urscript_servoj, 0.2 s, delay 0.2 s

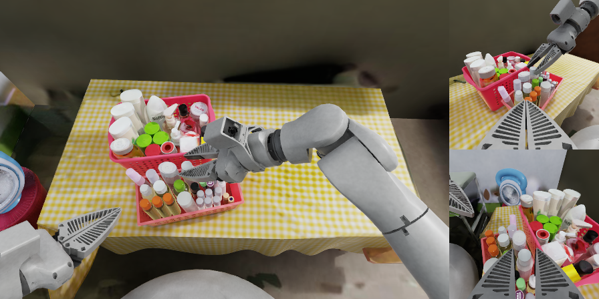R joints -24 -43 -32 -96 16 -32 58, 546 -35 154, 21 74 -64, 96 -27 0, 40. L joints 81 29 -9 -141 -12 46 -36, 436 113 176, 62 -58 -53, -68 -73 0, 0. Base. Camera 273 -110 716, 48 -2 -88, -8 -100 -1
servoj([-0.4208, -0.7443, -0.5592, -1.6830, 0.2739, -0.5583, 1.0132]) # right
rq_move(170) # right
servoj([1.4101, 0.4983, -0.1617, -2.4611, -0.2036, 0.7958, -0.6359]) # left
rq_move(255) # left
set_base([0.000, 0.000, 0.0000])

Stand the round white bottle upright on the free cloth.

servoj([-0.4239, -0.7442, -0.5592, -1.6830, 0.2725, -0.5583, 1.0112]) # right
rq_move(178) # right
set_base([0.000, 0.000, -0.0002])
